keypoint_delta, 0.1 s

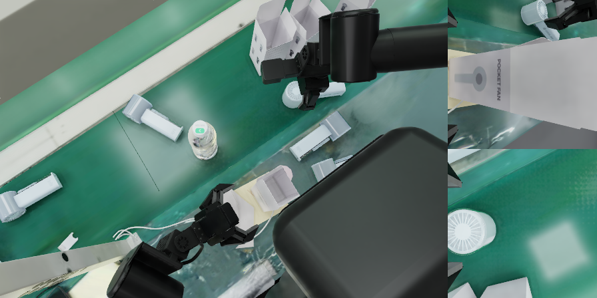R 194 873 325, -7 100 -1, -15 0 99, 80. L 50 845 34, 71 57 42, 51 0 -86, 98. Camera 950, 0 98 20, 100 0 0

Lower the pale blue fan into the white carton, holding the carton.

R496500506500500496500500505 L500500500502500496497500504
